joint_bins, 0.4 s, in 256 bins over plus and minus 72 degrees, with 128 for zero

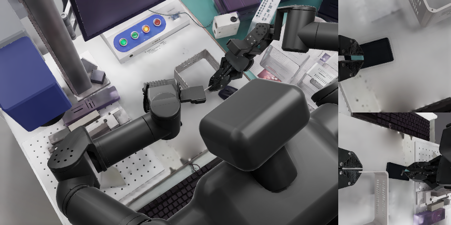R joints -13 -75 38 -111 -28 6 53, 341 -198 96, -1 70 -71, 100 1 -1, 3. L joints 117 160 84 -113 -27 71 -82, 343 -3 51, 0 -1 -100, -92 40 0, 10. Camera 3 209 1117, 31 -21 -93, -57 -82 0

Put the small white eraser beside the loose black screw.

128 128 128 128 128 128 128 0 132 136 127 138 129 125 133 8
